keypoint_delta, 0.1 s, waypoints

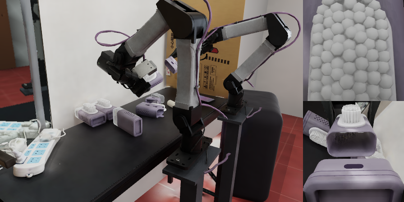R 108 210 1082, -80 36 -47, -59 -56 58, 69. L -37 276 991, 40 41 82, 60 56 -57, 72. Camera 447, 0 34 94, 100 0 0

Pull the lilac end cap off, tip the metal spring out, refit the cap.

R503500499494489504512511483 L500500501489489509513511488
